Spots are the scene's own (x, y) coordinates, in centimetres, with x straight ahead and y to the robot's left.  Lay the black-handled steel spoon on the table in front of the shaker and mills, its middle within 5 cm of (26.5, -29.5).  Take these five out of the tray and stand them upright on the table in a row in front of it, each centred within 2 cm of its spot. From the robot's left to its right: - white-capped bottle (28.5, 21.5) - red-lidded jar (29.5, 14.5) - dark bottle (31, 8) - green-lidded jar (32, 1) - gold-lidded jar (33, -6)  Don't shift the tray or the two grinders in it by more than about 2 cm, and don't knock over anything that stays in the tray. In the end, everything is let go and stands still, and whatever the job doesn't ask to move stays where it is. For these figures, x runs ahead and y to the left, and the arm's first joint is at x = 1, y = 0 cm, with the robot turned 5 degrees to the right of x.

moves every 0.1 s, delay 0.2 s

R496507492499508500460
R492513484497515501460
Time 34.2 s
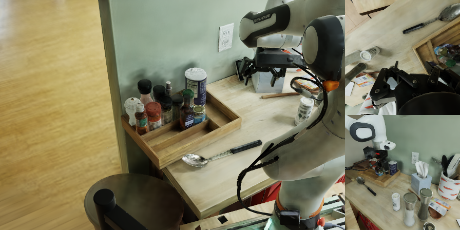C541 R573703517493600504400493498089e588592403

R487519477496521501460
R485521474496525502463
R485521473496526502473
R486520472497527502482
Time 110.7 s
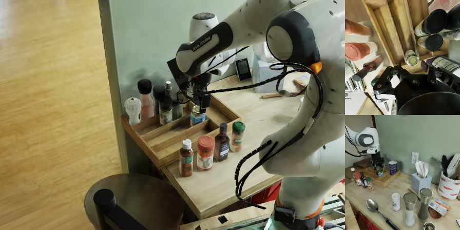C541 R522720511500600500474500596069e572594423

hold
hold
hold
R501499498
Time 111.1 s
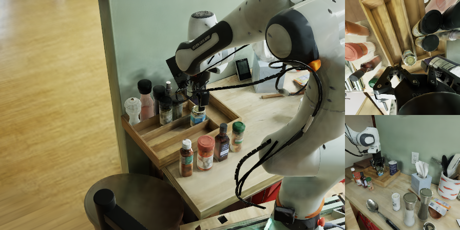C541 R521720513500600501474499596069e572594424

R502499498
R502499498
R502499498
R502499498
R502499498
R502499498
R501508499
R501516499
R500524499
R499529500
R497527501
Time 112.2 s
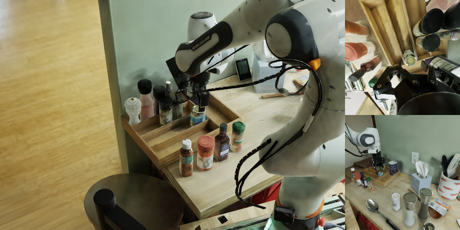C541 R522721513501600500474500596069e572594426

R497523502
R497516502
R497511503
R497507503502500502460
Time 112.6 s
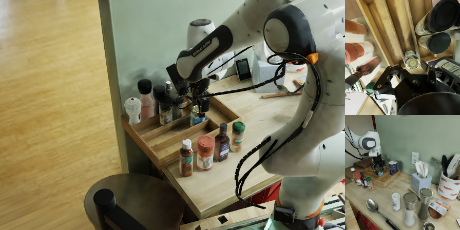C541 R522728512502600498474502596069e572595430

R497505502502500502460
R497505502502500502460
R497504502502500502460
R498504501502500502460
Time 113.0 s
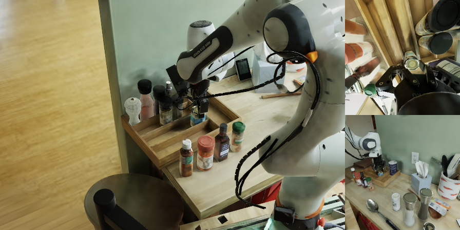C541 R522728513501600498474502596053e572596431

R498504501501500502460
R499498500501500501460
R499492499
R499487499
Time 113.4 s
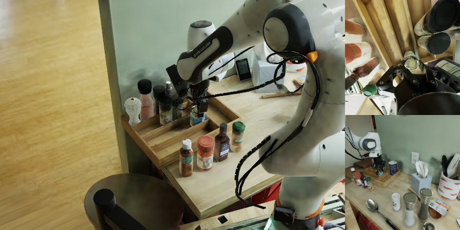C541 R521728513501600500474500596051e572596431

R499481499
R499482499
R499483498
R500485497
R500487496
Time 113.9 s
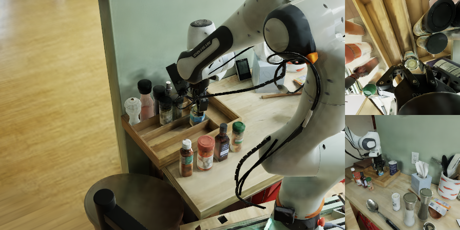C541 R521727514500600501474499597051e572595430

R500488496
R500489496
R501489496
R501492496
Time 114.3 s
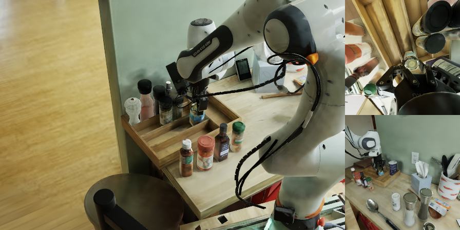C541 R521726514500600501475499597051e572595429

R501495497
R500499498
hold
R499503500
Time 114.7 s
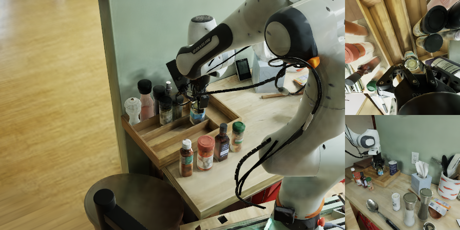C541 R521723513500600501474499597051e572595427

R499502500
R499502500
R499502500
R499502500
R499502501
R499502501
R499502501
hold
R499500502
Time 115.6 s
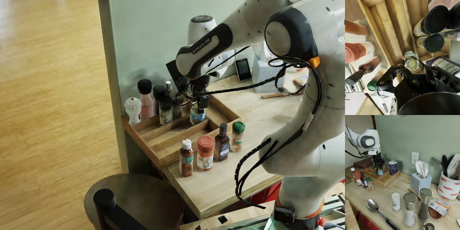C541 R521724513500600500474500596051e572595427

R499499502
R499499502
R499499502
R499484503
R500470503
R505461500
R512457496
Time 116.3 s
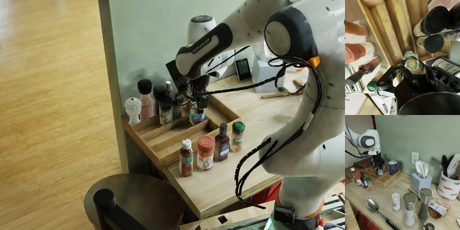C541 R521722513499600500474500597051e572594425

R525467490
R536478486
R544489483
R550497480
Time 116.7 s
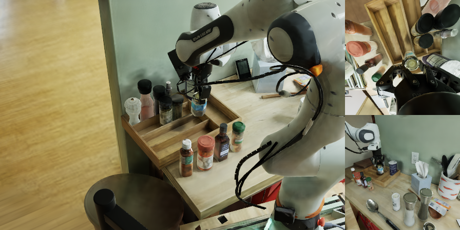C541 R524712514499600500474500597051e573593418

R552499479
R552499478
R551498478
R551498478
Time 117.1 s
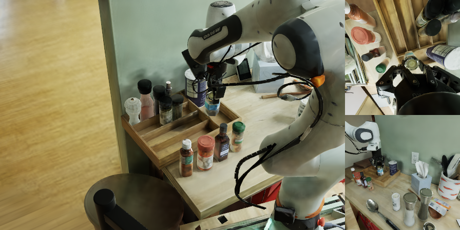C541 R536712511499600499474500596051e574593412

R551498476
R550499474
R549499471
R547500468
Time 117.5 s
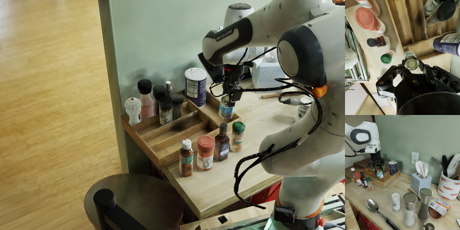C541 R550712507499600500473500596051e576593403

R545503465
R543505463
R537515465
R532523469
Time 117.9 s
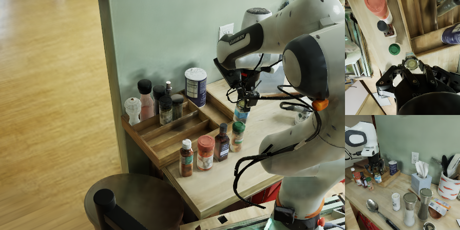C541 R561713501499600499473500596051e577594396

R523520478
R517523487
R513523494
R511524497
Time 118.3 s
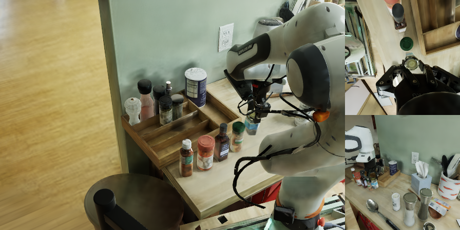C541 R568718493499600498473502596051e578595390

R509523498
R508521499
R507518500
R506516500
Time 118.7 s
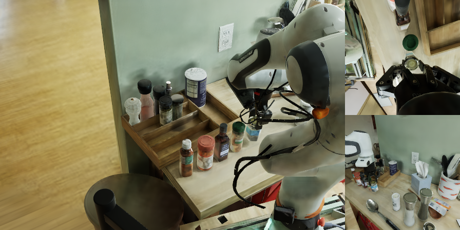C541 R569724491499600499474501596051e578595392

R505515500
R505514500
R505514500
R505513500
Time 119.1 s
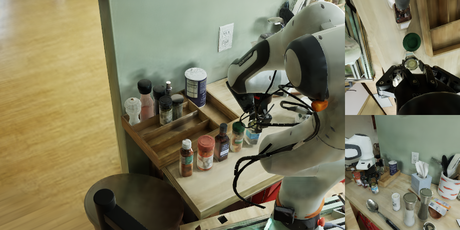C541 R569728491499600499474501596051e578594396

R505510500
R505507500
R505505500
R505504500
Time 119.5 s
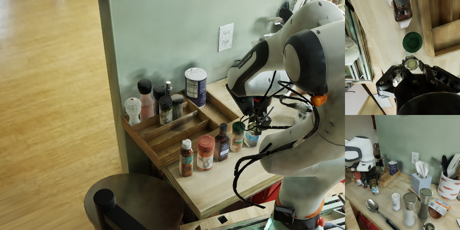C541 R569730491499600499474501596051e578593399

R505503499
R504502499
R504502498
R503502497
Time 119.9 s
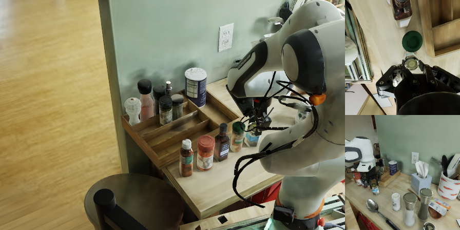C541 R570730492499600500474500596051e577593399

R502502497
R502502496
R501502496
R501502496
R501502496
R501502497
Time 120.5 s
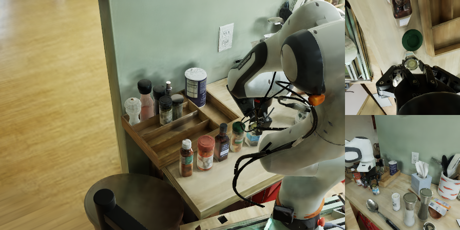C541 R570730492500600501474499596051e577593399

R501502497
R501502497
R500502497
R500502497
R500502497
R500502497
R500502497
R500502497
R500502497
R500502497499500500528
R500502498499500500528
R500501498499500500528
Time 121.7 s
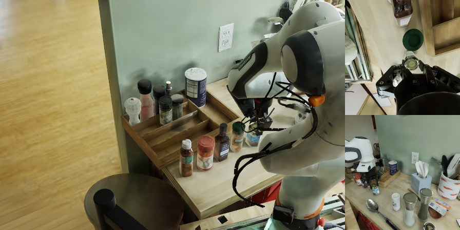C541 R571730492500600501474499596051e577593398

R499499501500500500520
R497478506501500501511
R497461508
R497438507
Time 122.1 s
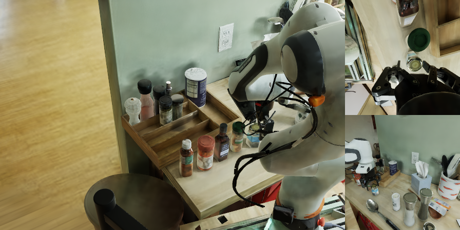C541 R571732490500600499474501597078e577594397

R498420505
R499410503
R501430501
R503431499
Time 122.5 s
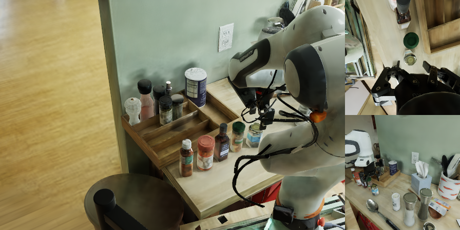C541 R570719492499600499474500597079e577596388

R505454497
R506468498
R506481499
R506488499498500498500
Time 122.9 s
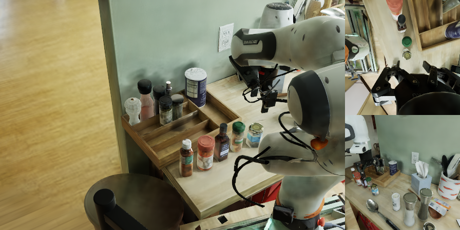C541 R569702492498600502474498597079e576600376

R506490500498500498500
R506490500498500498500
R504491501
R502494501
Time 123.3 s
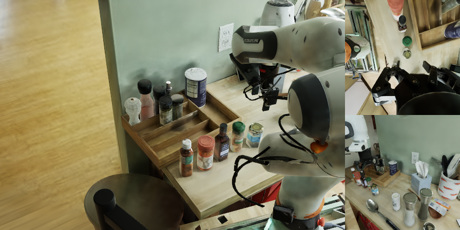C541 R570700491499600501473499596079e576601375

R500497501
hold
hold
hold
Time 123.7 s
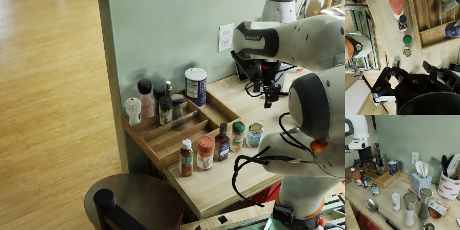C541 R571698492500600500473500596079e577601375

hold
hold
hold
hold
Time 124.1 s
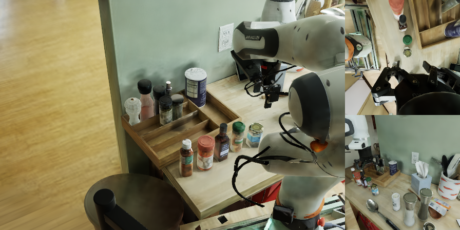C541 R571698491500600500474500597079e577601375

hold
hold
hold
hold
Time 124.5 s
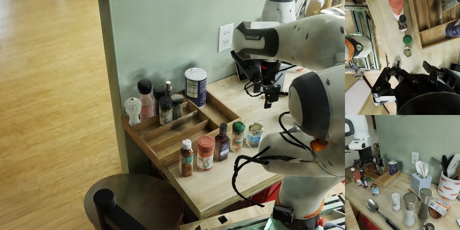C541 R571699491500600500474500597079e577600376

hold
hold
hold
hold
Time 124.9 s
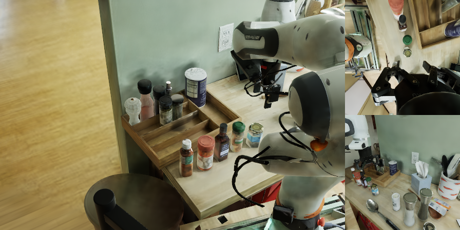C541 R571698491500600500474500597079e577600376

hold
hold
hold
hold
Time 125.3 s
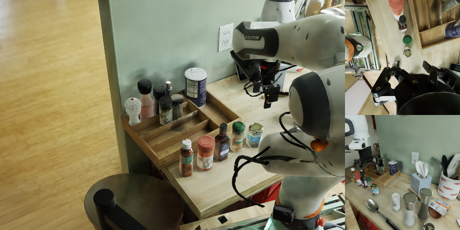C541 R571698491500600500474500597079e577600376

done
